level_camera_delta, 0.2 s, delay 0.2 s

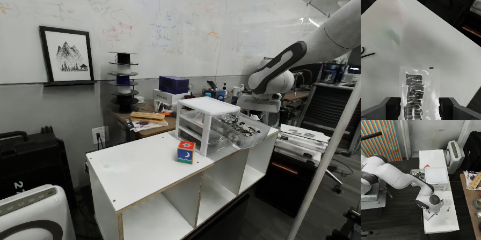R 410 286 859, 3 99 14, 98 0 -19, 40. Camera 668, 3 37 93, 100 -7 0

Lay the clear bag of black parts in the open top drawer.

R486438423503477500496
